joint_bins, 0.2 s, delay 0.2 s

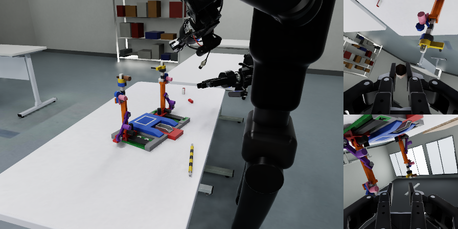R joints 19 -44 2 98 61 44 0, 288 -91 158, 63 77 -7, -72 63 29, 30. L joints -106 33 16 -121 -138 -14 -26, 369 -23 320, 55 -65 -52, 55 75 -35, 17. Camera 28 912 470, 34 -85 -40, -93 -37 0

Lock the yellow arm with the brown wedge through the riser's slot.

128 128 128 128 128 128 128 90 146 117 121 132 121 110 116 0
